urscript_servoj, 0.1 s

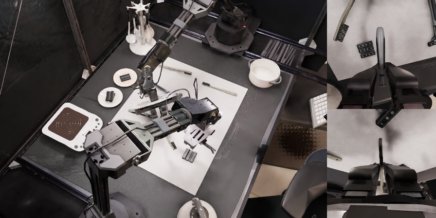R joints -15 39 -15 40 58 99, 23 102 51, -49 35 -80, -66 -75 7, 3. L joints -20 9 19 3 56 -101, -121 102 86, 1 -9 -100, -23 -97 8, 9. Camera -244 589 989, 27 -49 -83, -88 -48 0
servoj([-0.2567, 0.6869, -0.2588, 0.6953, 1.0096, 1.7353]) # right
rq_move(240) # right
servoj([-0.3506, 0.1637, 0.3351, 0.0458, 0.9834, -1.7599]) # left
rq_move(214) # left

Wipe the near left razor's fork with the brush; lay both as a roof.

servoj([-0.2438, 0.6866, -0.2591, 0.6917, 1.0147, 1.7471]) # right
rq_move(255) # right
servoj([-0.3651, 0.1685, 0.3247, 0.0465, 0.9925, -1.6147]) # left
rq_move(255) # left
